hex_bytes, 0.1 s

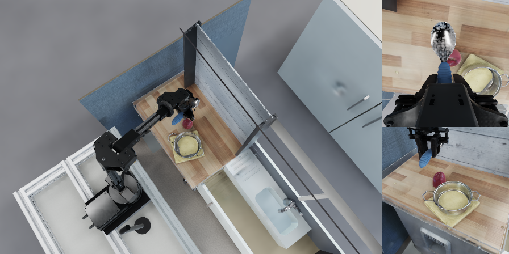R -26 998 327, -1 100 -2, 69 -1 -73, 21. Camera 1110, 0 96 27, 100 0 0

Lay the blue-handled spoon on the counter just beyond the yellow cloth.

8288A37DE8047EE737FFF
